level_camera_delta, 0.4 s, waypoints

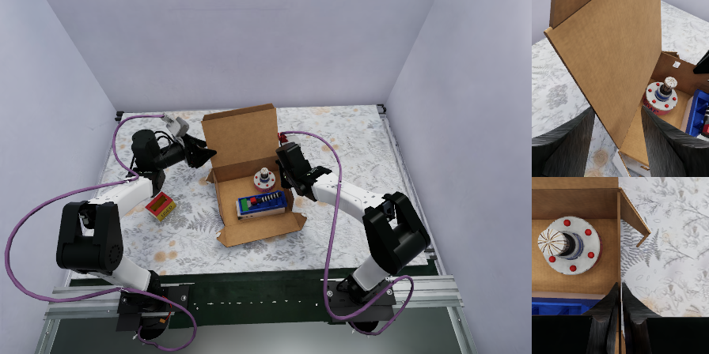R 65 817 506, -17 69 70, 97 1 23, 3. L -185 719 556, 80 11 60, 61 -13 -78, 46. Camera 913, 0 85 53, 100 1 0

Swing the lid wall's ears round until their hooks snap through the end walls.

R502501501500502500497 L503504517478505492500
